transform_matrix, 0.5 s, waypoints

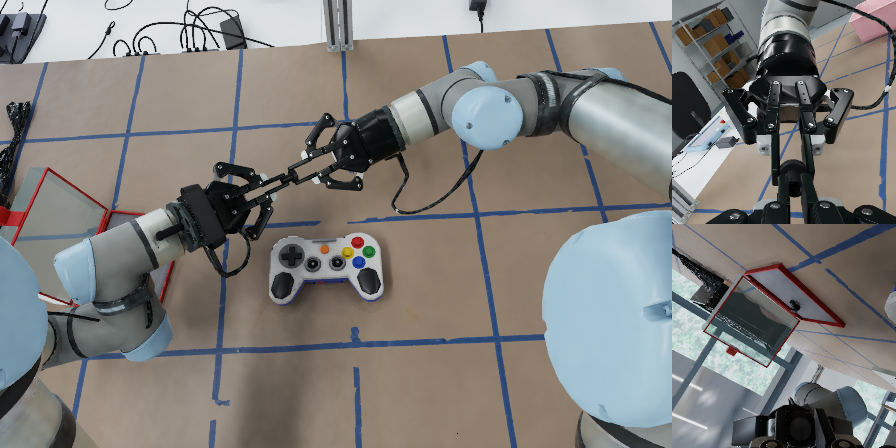R 557 71 185, -28 93 -25, -78 -37 -50, 22. L 539 103 191, 54 -80 -25, -78 -37 -50, 11. Camera 171 -12 823, 42 4 -91, -3 -100 -6
right matrix: 0.561 -0.780 -0.278 0.557 -0.055 -0.370 0.927 0.071 -0.826 -0.504 -0.251 0.185; gripper: 0.022
left matrix: -0.308 -0.783 0.541 0.539 -0.470 -0.370 -0.802 0.103 0.827 -0.501 -0.254 0.191; gripper: 0.011

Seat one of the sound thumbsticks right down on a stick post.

right matrix: 0.559 -0.781 -0.279 0.557 -0.055 -0.370 0.927 0.071 -0.828 -0.503 -0.250 0.185; gripper: 0.000
left matrix: -0.308 -0.782 0.542 0.532 -0.470 -0.370 -0.801 0.114 0.827 -0.502 -0.254 0.194; gripper: 0.034
